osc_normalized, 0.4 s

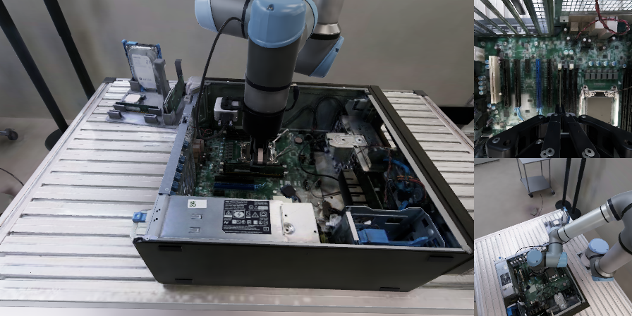R 397 -46 56, 0 0 -100, -100 4 0, 2. Camera 767 -107 468, -69 3 -72, 0 100 4

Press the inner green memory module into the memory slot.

[0.000, 0.003, -0.012, 0.000, 0.000, 0.000, 1.00]
